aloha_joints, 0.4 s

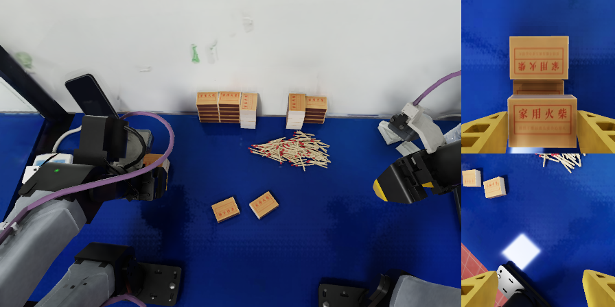R joints -23 80 62 -85 -27 -56, 192 -229 147, -1 50 -87, 49 -75 -44, 64. L joints -1 50 26 -42 -1 -1, 194 230 62, 41 1 -91, 2 -100 0, 49. Camera -12 -13 619, 45 11 -89, 11 -99 -7
[-0.013, 0.865, 0.451, -0.735, -0.013, -0.023, 0.52, -0.394, 1.399, 1.079, -1.477, -0.474, -0.969, 0.69]

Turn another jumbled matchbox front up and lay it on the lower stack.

[-0.002, 0.938, 0.452, -0.668, -0.013, -0.010, 0.45, -0.394, 1.399, 1.079, -1.478, -0.474, -0.970, 0.69]
